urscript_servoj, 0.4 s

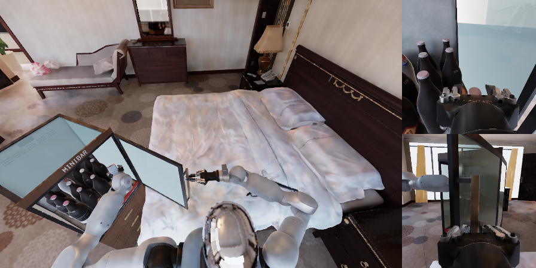R joints 6 46 -43 110 69 -11 -29, 385 153 419, -3 99 -14, 100 3 0, 17. L joints 87 -11 -55 -104 -106 17 -59, 501 672 323, 61 60 -52, 71 -70 2, 54. Camera -68 73 1261, 70 0 -72, 1 -100 1
servoj([0.0963, 0.7984, -0.7579, 1.9261, 1.2022, -0.1960, -0.5127]) # right
rq_move(212) # right
servoj([1.5176, -0.1903, -0.9680, -1.8195, -1.8547, 0.2970, -1.0306]) # left
rq_move(119) # left

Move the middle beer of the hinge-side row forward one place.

servoj([0.0980, 0.7920, -0.7545, 1.9221, 1.2019, -0.1949, -0.5109]) # right
rq_move(255) # right
servoj([1.5012, -0.1125, -0.9207, -1.7319, -1.9220, 0.3110, -0.9723]) # left
rq_move(113) # left
